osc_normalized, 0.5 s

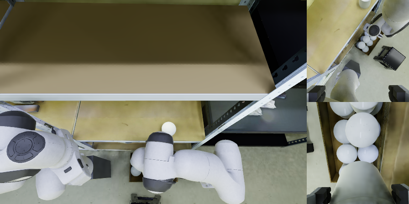R 64 -84 -179, 2 -33 -95, 100 7 0, 76. L 33 224 442, 2 -2 -100, -81 -59 0, 78. Camera -23 -48 1092, 41 0 -91, 2 -100 1

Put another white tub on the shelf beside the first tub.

[-0.003, 0.140, 0.571, -0.006, 0.007, 0.270, -0.66, 0.000, 0.000, 0.000, 0.000, 0.000, 0.000, -1.00]
